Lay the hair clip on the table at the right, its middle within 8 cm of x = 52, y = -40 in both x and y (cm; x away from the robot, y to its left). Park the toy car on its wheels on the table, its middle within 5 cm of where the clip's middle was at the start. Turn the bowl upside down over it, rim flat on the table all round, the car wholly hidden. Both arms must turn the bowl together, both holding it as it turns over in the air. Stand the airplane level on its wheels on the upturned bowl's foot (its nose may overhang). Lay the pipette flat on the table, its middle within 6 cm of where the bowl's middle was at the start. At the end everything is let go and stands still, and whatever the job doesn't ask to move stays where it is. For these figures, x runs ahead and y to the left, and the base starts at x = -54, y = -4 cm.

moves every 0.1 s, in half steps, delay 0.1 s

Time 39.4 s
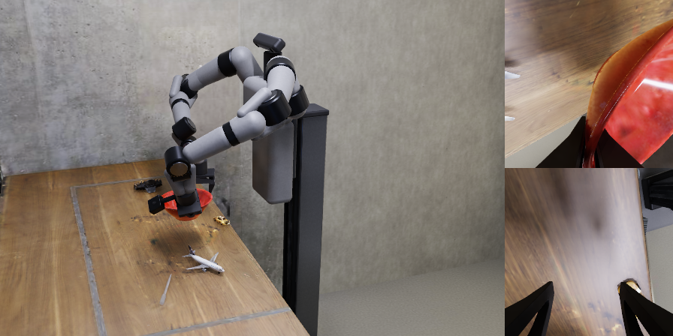C520 R457698702501600504600498508056e439615767 L455683636504581558476444580006e513595613

R542502465496478499500e492486450
R543504467498476499500e492478443
R539498462497476501500
R515496467495488502500
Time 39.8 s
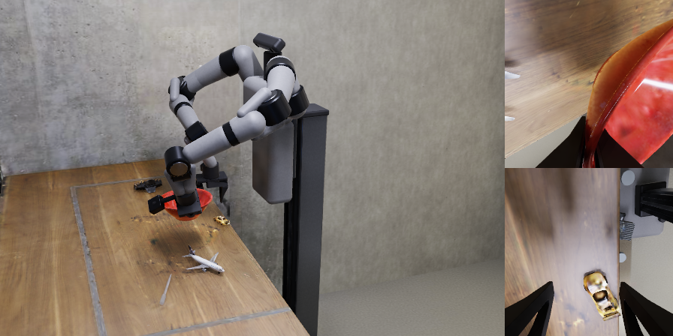C520 R467700697502600504597497526056e437614758 L455683636504581558476444580006e513595613

R515500478497490501500
R518500481497488501500e499474465
R523500481497488501500e498468461
R512496481497490501500
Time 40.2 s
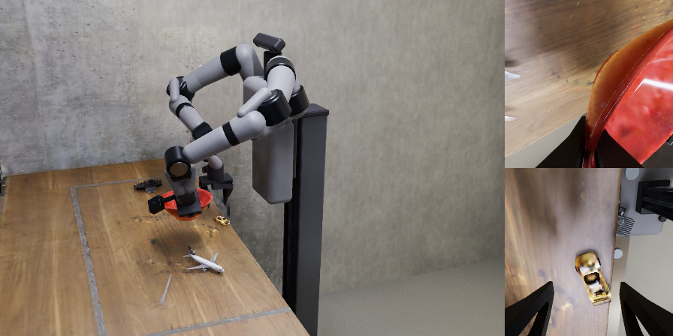C520 R472700693500600502594499535056e436613751 L455683636504581558476444580006e513595613

R508498484498492499500
R512500485498494499500
R513500488498494499500e502478473
R514500486498492499500e503474471
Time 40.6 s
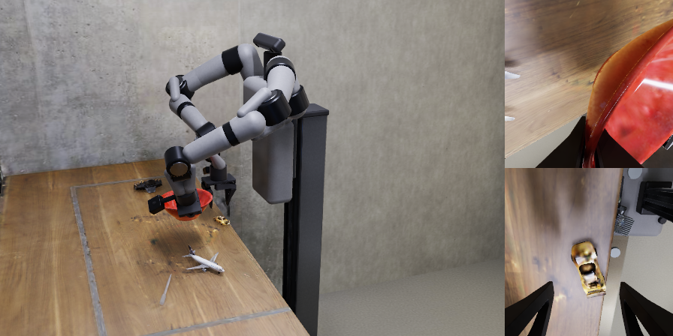C520 R474700690500600500592500539056e437611747 L455683636504581558476444580006e513595613

R508496490500494500500
R502498490
R498498493
R500500496
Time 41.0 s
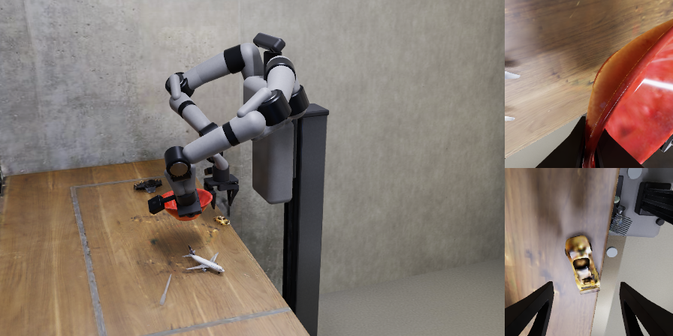C520 R475700690500600501591500542056e437609744 L455683636504581558476444580006e513595613

R500500496
R500498494
R501498496
hold
hold
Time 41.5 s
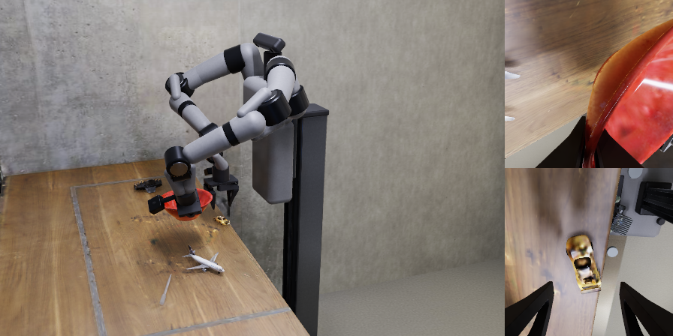C520 R475700689500600500591500542056e437609744 L455683636504581558476444580006e513595613

hold
hold
R499506497500488500500
R498512495500476500500
R498520493500468500500
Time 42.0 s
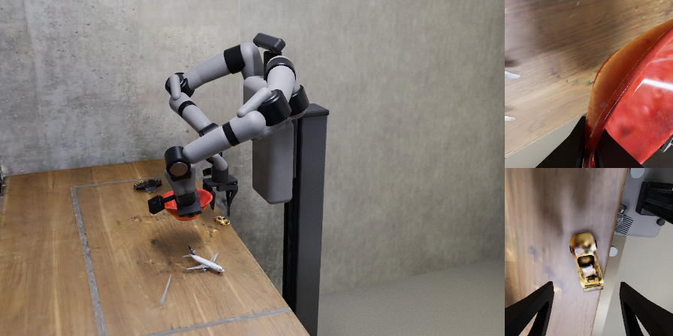C520 R473700687499600499587502549056e437608742 L455683636504581558476444580006e513595613

R505526498503466499500e508470458
R504538495500478500500e510470452
R492544493499490504500
R494538493
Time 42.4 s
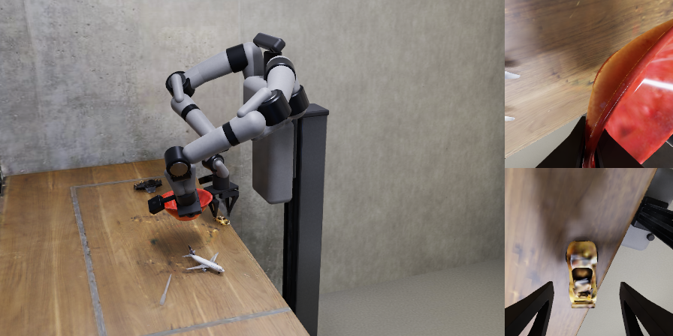C520 R473708687499600499579501562056e438607736 L455683636504581558476444580006e513595613

R506530502e507494472
R510516502501498498495e507486477
R497500497500498504495
R496498500499500504490
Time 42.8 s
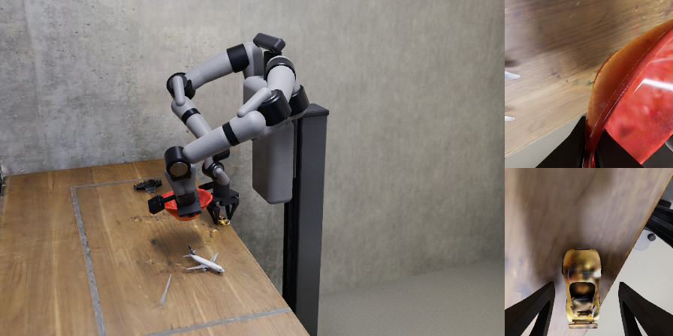C520 R475713688501600501578499563051e439607733 L455683636504581558476444580006e513595613

R496500500499500502490
R498500499500500500490
R500498500500500500490
R499498502500500500490
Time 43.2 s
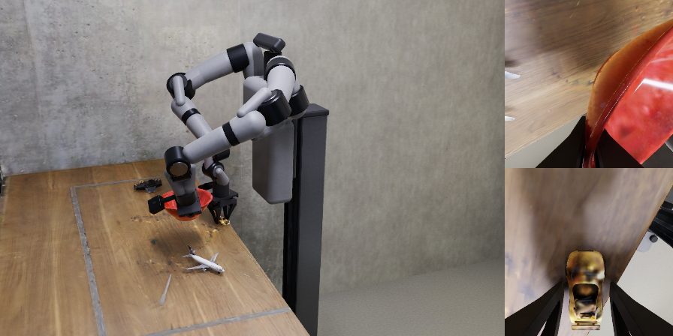C520 R475713688500600501578499563034e439607733 L455683636504581558476444580006e513595613

R499500502500500500490
R498500499500500500490
R501498498500500500490
R500498500500500500495
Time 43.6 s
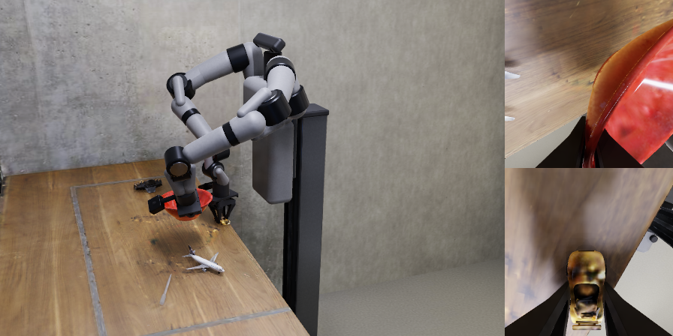C520 R475713688500600501578499563027e439607733 L455683636504581558476444580006e513595613

R499500502500500500495
R500484500500500500495
R501466498500500500505
R498442499e506438500
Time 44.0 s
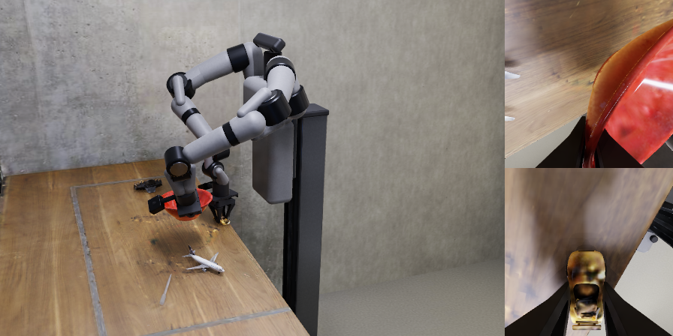C520 R475710687500600500578500563027e440604733 L455683636504581558476444580006e513595613

R497430501e510424502
R494454500
R496484500
R503498503
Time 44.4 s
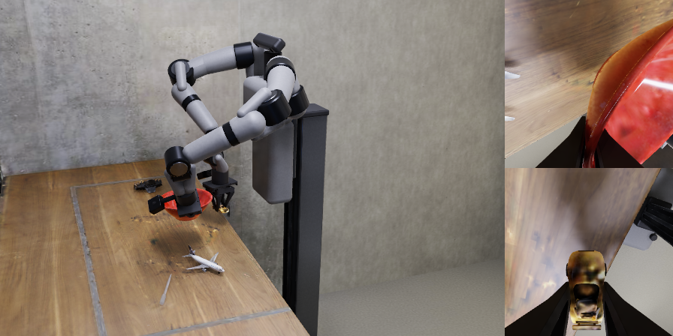C520 R474701687499600500578501563027e440595733 L455683636504581558476444580006e513595613

R503498503
R503498503
R503498503
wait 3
R478496502501510503500
R455496504503520503500
R432494503502530505500
R421492503502534505500
